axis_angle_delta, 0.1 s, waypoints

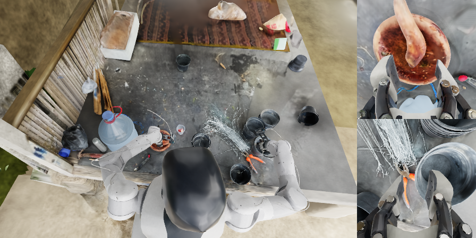R 471 -530 176, 44 12 -89, 37 -93 6, 35. L 455 168 89, 20 -17 -97, -98 6 -21, 60. Camera -42 29 1415, 47 2 -88, 9 -100 2

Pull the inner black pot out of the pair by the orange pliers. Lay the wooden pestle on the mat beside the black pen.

right position: -0.1 -0.1 0.0; rotation: -0.59 0.67 -0.45 0.2; gripper: 3.4
left position: 0.0 0.3 0.0; rotation: 0.92 -0.07 -0.38 0.4; gripper: 6.1
